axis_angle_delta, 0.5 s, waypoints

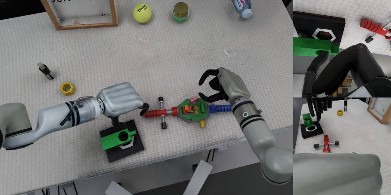R 373 -156 83, 27 82 -50, 95 -31 1, 23, tips -16 97 109, -32 118 133, -29 87 77, -41 86 60, -60 81 54. L 325 62 89, -53 -19 -83, 31 -95 2, 52, tips 20 88 120, 43 129 141, 36 84 80, 49 85 63, 64 81 53. Camera 154 62 770, 31 -8 -95, -22 -98 0

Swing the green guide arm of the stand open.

right rotation: -0.51 0.58 -0.64 0.1; gripper: 3.0; thumb: 0.0 0.0 0.0; index: 0.0 0.0 0.0
left position: -0.3 0.3 -1.5; rotation: 0.10 -0.23 -0.97 17.6; gripper: 6.1; index: 0.0 0.0 0.0; little: 0.0 0.0 0.0
